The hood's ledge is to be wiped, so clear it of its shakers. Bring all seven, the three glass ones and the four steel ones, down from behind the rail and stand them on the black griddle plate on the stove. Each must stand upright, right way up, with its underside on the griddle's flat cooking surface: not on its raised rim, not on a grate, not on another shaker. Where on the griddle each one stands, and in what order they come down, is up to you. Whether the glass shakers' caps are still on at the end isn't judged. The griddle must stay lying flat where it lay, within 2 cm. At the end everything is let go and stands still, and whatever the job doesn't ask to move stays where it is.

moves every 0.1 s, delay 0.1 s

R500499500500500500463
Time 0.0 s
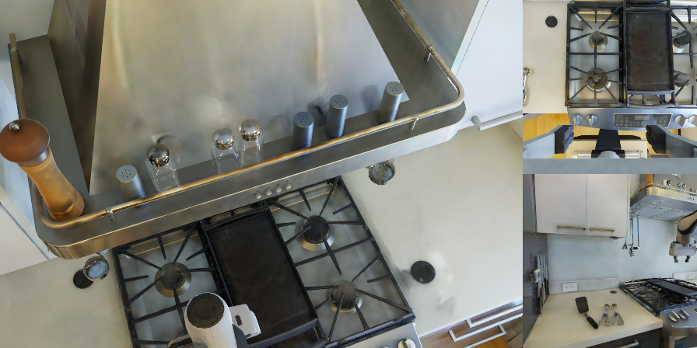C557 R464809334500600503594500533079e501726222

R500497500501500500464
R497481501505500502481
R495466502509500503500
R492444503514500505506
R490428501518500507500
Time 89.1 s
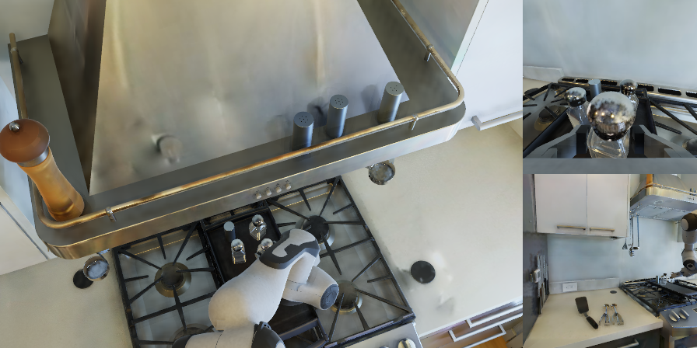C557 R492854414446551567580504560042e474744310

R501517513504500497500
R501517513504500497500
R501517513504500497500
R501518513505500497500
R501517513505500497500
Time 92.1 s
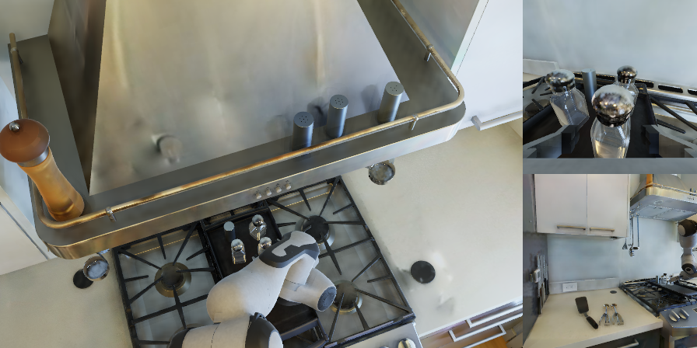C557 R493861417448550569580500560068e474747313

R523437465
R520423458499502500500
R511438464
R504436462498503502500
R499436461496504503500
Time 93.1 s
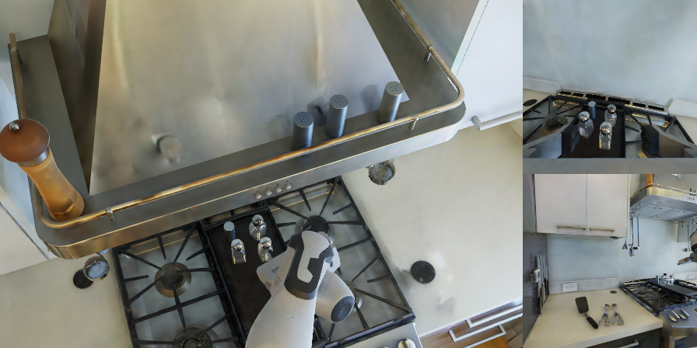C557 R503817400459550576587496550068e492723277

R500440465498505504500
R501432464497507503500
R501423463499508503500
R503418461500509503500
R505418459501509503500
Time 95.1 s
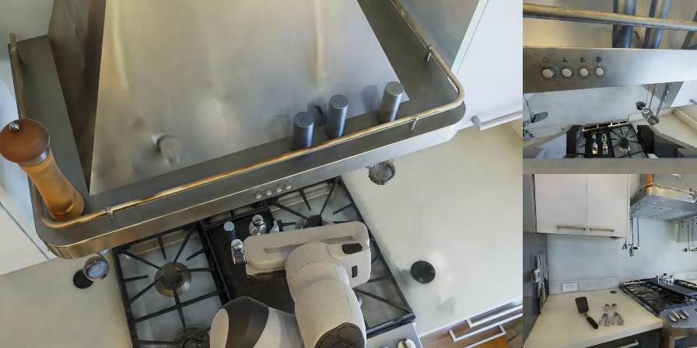C557 R506703361489548587599499513053e480730215

R508417518497511501500
R509422521497511501500
R510426522497511501500
R511441520497510501500
R512454516498509501500
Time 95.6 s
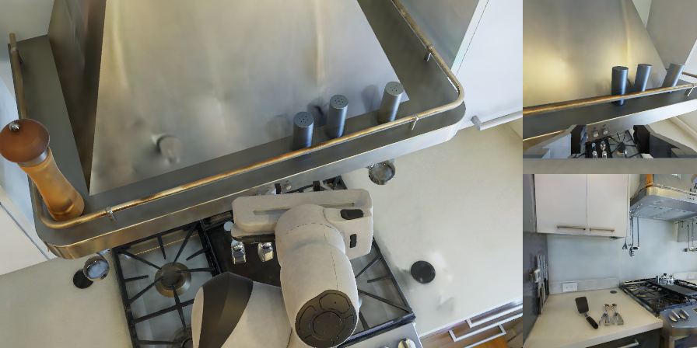C557 R504676363496548587600499506051e480725226

R512471512498507501500
R512483508498507501500
R511490505498506501500
R510493502498506501500
R510494501498506500500
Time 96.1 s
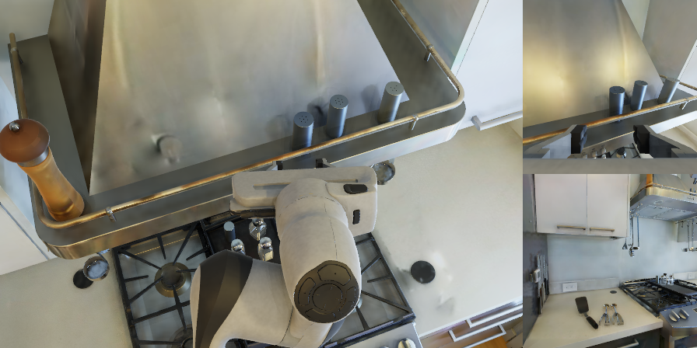C557 R505668366496549587600500504051e482722234

R510495501498506500500
R508495502499505501500
R506497502500504501500
R503499502
hold
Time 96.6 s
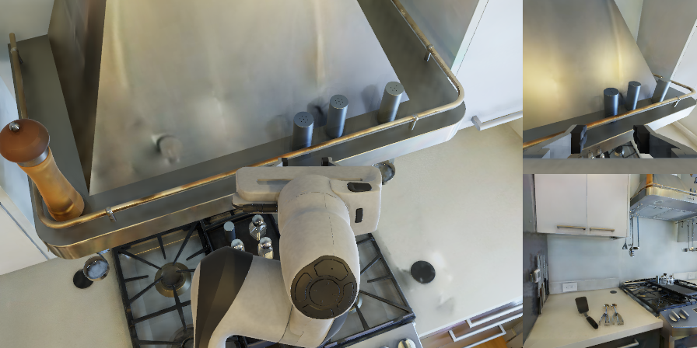C557 R507666366501550587600500499051e482721236

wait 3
R499500500
R499500501
R500505513
R500509525
R501511535
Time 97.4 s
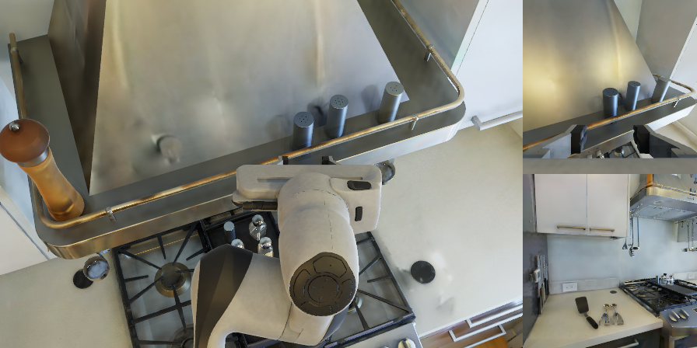C557 R507667367501550586600500499051e483721237

R501511539
R502508531
R501504525
R501501520
R500499517
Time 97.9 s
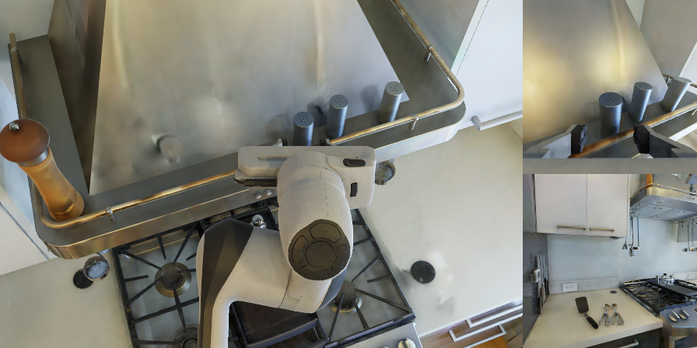C557 R508671379501551586600500498051e484720243

R500499516
R500499515
R500499514
R500500514
R500500513
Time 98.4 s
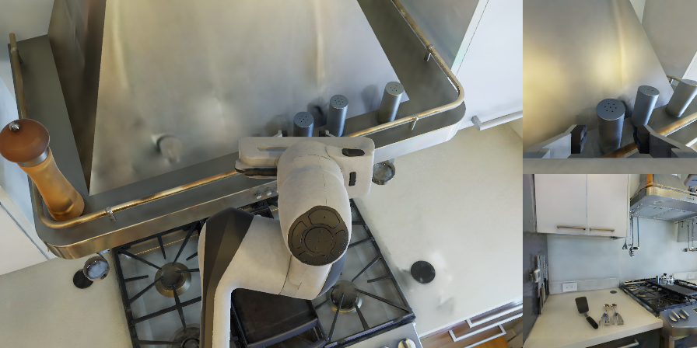C557 R508672383501551586600500498051e485720247

R500500512
R500499509
R499498507
R499497505
R499497504
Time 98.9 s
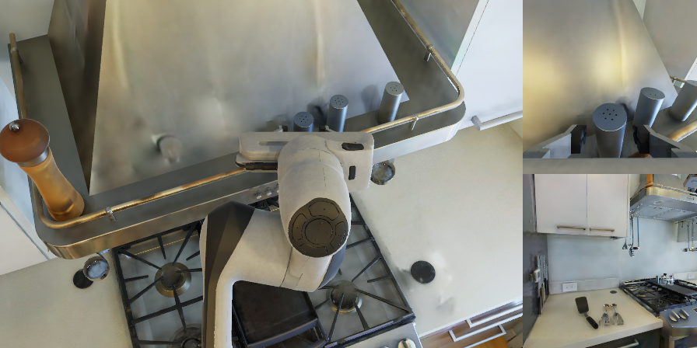C557 R508672386501551586600500498051e486719248

R499498503
R499498503
R499499503
R500499503
R500500502
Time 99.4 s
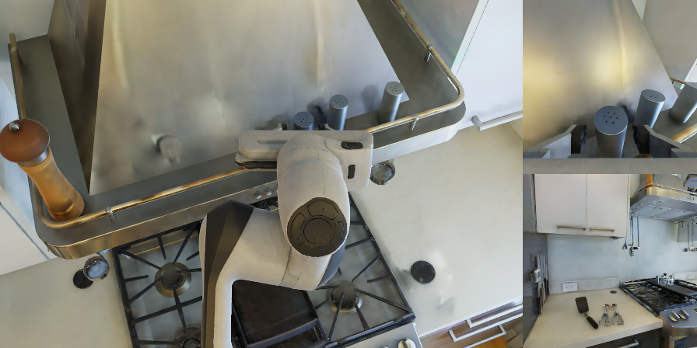C557 R508672386502550587600500498051e486719249

hold
hold
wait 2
R499500499500499500495
R499500499499499500495
R499500499499499500493
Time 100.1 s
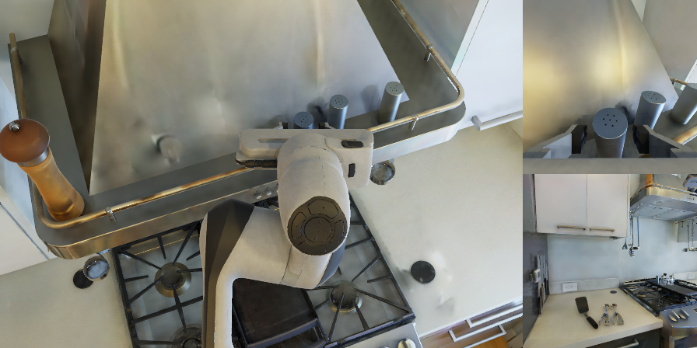C557 R508672387502550587600500498046e486719249

R500500499499500500493
R500501499499500500493
R500501500499500500493
R500501499499500500493
R500501499499500500495
